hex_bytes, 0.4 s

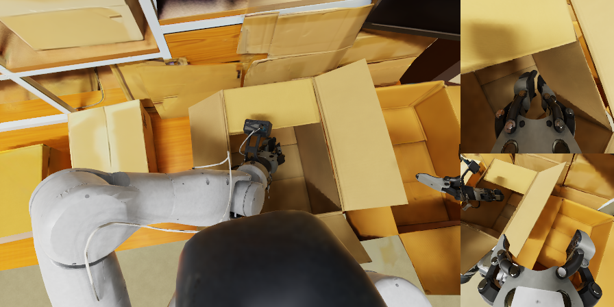R 446 527 135, -44 58 68, 84 1 54, 121. L 137 712 221, 47 58 66, 87 -41 -26, 0. Camera 950, 0 96 27, 100 0 0

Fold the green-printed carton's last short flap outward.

8008008008008008000007DA82C992800800800FFF
